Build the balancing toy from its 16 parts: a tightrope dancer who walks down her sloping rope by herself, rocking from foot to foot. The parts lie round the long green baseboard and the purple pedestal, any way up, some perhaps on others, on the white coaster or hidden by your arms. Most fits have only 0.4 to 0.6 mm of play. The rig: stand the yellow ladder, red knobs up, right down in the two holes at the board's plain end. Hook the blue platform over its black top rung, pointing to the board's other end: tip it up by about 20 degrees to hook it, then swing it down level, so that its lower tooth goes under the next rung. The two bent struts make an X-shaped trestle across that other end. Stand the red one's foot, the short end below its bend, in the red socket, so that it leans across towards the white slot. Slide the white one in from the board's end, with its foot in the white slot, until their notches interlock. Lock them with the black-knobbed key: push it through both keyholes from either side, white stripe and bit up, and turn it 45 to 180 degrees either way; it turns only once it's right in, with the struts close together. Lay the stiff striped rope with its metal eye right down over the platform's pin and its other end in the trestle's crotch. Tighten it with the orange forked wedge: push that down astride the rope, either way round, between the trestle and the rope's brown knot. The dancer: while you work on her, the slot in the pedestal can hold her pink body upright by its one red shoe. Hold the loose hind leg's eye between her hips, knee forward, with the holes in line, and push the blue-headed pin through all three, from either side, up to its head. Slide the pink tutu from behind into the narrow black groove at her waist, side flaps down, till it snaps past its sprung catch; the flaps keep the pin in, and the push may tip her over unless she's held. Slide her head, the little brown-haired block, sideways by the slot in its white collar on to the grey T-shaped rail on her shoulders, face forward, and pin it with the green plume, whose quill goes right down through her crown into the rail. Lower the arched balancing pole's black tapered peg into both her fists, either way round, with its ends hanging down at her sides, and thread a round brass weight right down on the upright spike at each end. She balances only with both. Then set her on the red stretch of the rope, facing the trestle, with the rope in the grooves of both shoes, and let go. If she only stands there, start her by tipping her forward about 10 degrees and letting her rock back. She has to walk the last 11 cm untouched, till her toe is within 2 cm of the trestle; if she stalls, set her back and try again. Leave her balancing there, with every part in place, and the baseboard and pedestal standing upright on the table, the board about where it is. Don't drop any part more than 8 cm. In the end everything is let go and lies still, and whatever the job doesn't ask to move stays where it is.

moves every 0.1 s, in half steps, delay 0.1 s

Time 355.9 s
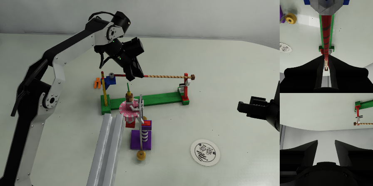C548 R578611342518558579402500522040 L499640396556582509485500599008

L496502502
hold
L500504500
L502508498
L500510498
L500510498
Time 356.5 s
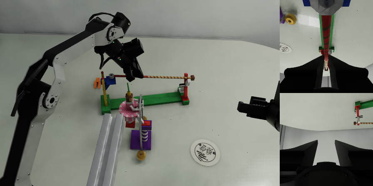C548 R578611342518558579402500522040 L499641396556583508484501599008

L498510500
L496510502
L496508502
L498508502
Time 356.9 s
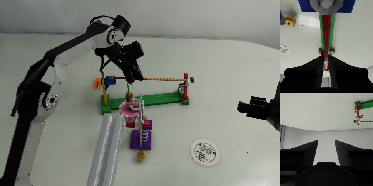C548 R578611342518558579402500522040 L499643396556583508484501599007

L500510500
L502510498
L502508498
L500506498
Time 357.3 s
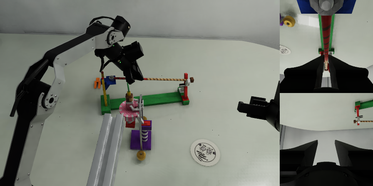C548 R578611342518558579402500522040 L499643396556582509484500599008

L500506500
L500506500
L500506500
L500506500
L500506500
L500506498
L500506498
L500504498
L500504498
L500504498
L500504498
L500500500500500500514
L500496500502500500512
L500496500502500500508
